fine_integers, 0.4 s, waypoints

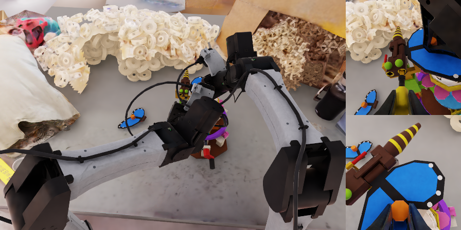R 468 -39 234, 46 50 -73, 71 -70 -4, 17. L 386 5 242, 93 11 -35, -1 -95 -32, 13. Camera -66 -12 752, 62 8 -78, 13 -99 0
46804,-3934,23412,-24654,-10051,-9418,1664,38624,521,24165,-23687,2711,-16061,1262

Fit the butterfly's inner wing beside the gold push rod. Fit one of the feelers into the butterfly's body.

46798,-3919,23412,-24653,-10055,-9417,1360,39202,609,24141,-23699,2747,-16238,836
